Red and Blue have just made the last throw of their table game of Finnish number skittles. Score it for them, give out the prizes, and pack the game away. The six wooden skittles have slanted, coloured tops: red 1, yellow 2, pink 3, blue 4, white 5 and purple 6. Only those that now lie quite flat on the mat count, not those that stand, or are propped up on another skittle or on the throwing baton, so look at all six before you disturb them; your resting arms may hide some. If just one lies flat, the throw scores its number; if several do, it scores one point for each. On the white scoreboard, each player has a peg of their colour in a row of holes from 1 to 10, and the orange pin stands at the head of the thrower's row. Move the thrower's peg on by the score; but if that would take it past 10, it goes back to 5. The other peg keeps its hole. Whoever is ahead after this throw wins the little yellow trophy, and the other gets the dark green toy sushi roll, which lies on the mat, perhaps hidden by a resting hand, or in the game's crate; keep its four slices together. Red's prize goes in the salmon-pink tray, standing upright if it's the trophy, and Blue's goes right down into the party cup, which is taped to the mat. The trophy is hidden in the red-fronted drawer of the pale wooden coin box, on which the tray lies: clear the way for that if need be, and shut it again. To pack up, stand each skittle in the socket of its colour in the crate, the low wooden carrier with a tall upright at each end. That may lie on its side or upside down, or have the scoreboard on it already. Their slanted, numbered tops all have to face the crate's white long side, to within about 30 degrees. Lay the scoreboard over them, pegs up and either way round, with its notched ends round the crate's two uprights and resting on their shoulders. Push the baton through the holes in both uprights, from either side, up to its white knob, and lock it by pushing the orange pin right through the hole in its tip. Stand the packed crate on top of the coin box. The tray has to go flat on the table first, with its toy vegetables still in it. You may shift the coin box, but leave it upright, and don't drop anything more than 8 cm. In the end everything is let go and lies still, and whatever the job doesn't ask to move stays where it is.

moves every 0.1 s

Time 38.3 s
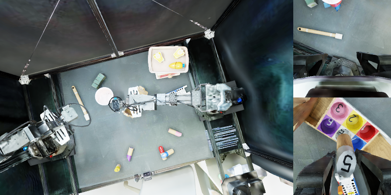C584 R487727265500600501486499599025 L410688237508599507438499579061

R500503500
R499503500
R499502500
hold
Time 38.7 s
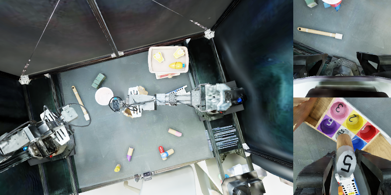C584 R487727265500600501486499599025 L410688237508599507438499579061

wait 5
R499501500
R499503500
R499504500
R499505499
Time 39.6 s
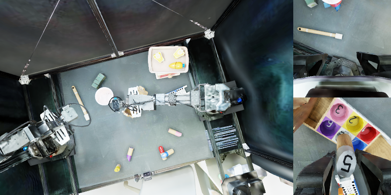C584 R487728265500600500487499599025 L410688237508599507438499579061

R500505499
R501506499500500499490
R501506500
R501506500500500498490
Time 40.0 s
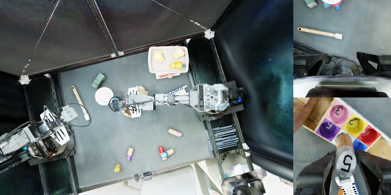C584 R486730265500600500487500599025 L410688237508599507438499579061

R501507500
R501508499
R500505499
R499507499500499499490
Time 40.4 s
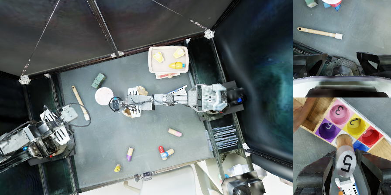C584 R487732265501600500487500599025 L410688237508599507438499579061

R500509500
R499507500
R499506500500500499490
R500507499
